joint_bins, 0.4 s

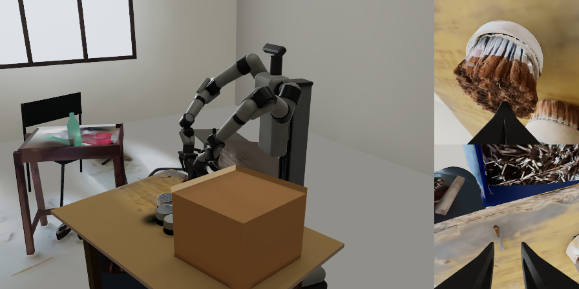R joints -52 29 -72 -81 -70 -40 -37, 444 -39 40, 16 18 -97, -21 97 14, 27. L joints 55 158 52 -114 -7 -6 -11, 472 136 62, 37 -31 -87, -20 89 -40, 0. Camera 895 1709 835, -31 -89 -34, -94 33 0

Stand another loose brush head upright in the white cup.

126 130 117 118 101 137 130 80 128 128 128 128 128 128 128 0
